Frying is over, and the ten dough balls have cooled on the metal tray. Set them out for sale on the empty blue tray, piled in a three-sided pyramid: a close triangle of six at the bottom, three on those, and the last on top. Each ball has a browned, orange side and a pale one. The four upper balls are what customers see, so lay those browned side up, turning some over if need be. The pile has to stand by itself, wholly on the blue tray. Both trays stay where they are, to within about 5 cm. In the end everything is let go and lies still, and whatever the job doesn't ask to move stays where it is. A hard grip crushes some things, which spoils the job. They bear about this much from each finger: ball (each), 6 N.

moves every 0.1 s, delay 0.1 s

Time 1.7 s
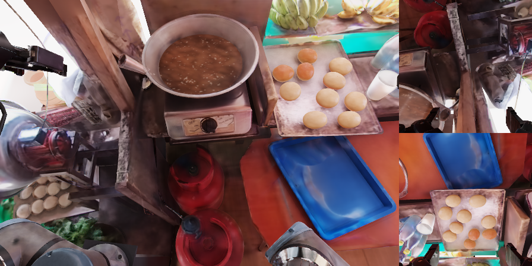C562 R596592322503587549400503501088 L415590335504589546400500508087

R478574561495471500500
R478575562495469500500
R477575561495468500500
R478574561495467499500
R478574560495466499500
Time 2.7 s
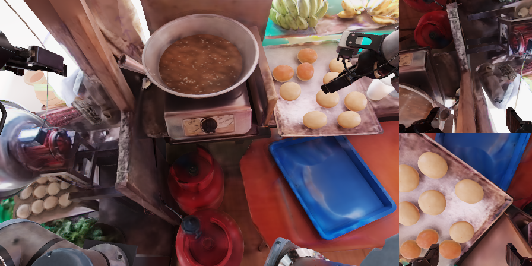C562 R584635359477592532421501439088 L415590335504589546400500508087

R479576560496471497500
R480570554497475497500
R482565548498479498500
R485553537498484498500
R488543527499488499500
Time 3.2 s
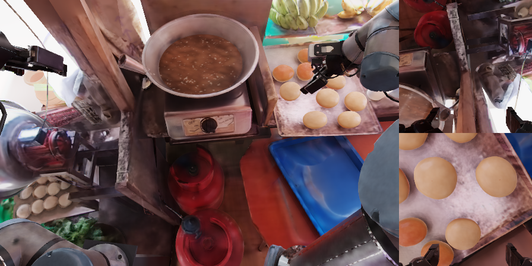C562 R578657376472594521441500419088 L415590335504589546400500508087

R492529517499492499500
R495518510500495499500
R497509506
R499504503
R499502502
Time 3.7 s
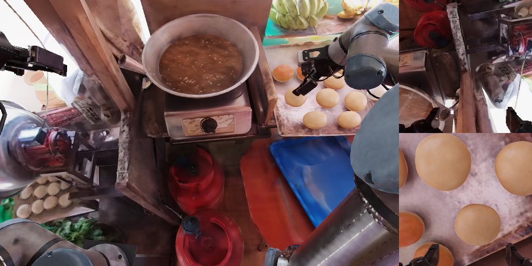C562 R575666381471594518448500415088 L415590335504589546400500508087

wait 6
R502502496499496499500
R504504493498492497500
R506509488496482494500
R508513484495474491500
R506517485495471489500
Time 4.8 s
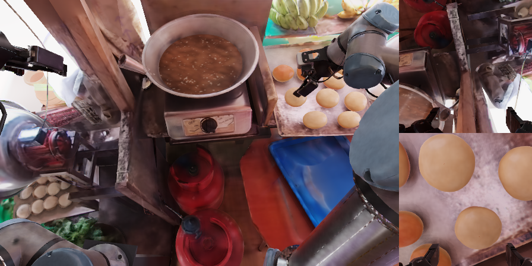C562 R576667380472595515454500411088 L415590335504589546400500508087

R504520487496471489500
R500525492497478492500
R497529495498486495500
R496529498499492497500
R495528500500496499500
